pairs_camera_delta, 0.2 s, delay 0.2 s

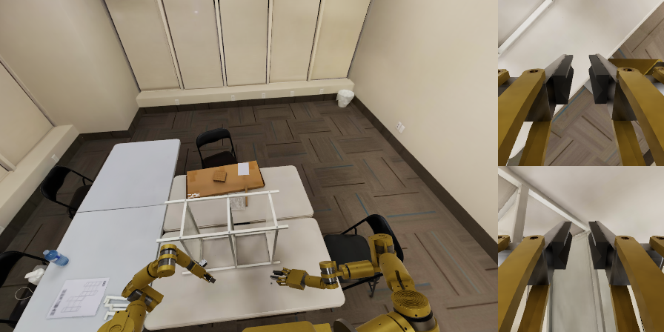R 148 640 1214, -59 29 75, -54 55 -63, 19. L -199 590 1084, 34 67 66, 76 22 -61, 17. Camera 1480, -2 -71 -71

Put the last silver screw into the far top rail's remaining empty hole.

R: position x=+22 y=+54 z=+32 rotation rx=+7.2 ry=-4.5 rz=+0.3 grip=+1 | L: position x=-3 y=-1 z=+0 rotation rx=+0.0 ry=+0.1 rz=+0.1 grip=-1
